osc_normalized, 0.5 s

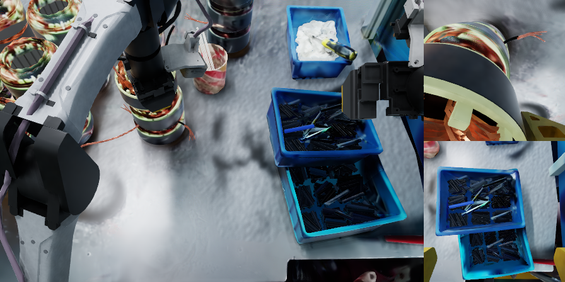R 272 -278 318, 50 -1 -87, -3 -100 -1, 94. L 404 67 171, 5 -1 -100, -92 -38 -5, 31. Camera -15 -21 715, 50 -2 -86, -4 -100 0

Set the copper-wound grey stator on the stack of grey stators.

[0.000, 0.000, 0.000, 0.000, 0.000, 0.000, -1.00, 0.001, 0.002, -0.001, 0.001, 0.003, 0.000, 1.00]
